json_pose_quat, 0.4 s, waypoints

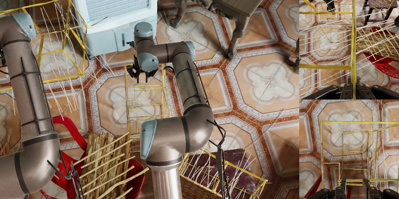R 780 -6 492, -14 4 -99, 1 -100 -4, 34. L 657 434 853, 0 -25 -97, -100 -1 0, 7. Camera -104 19 1936, 47 -3 -88, -7 -100 0
{"right": {"position": [0.780, -0.006, 0.492], "rotation": [0.021, -0.997, -0.007, 0.068], "gripper": 0.034}, "left": {"position": [0.657, 0.434, 0.853], "rotation": [0.086, 0.704, -0.700, 0.089], "gripper": 0.007}}

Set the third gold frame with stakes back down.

{"right": {"position": [0.758, 0.072, 0.501], "rotation": [-0.002, -1.000, 0.002, -0.001]}, "left": {"position": [0.657, 0.434, 0.854], "gripper": 0.000}}
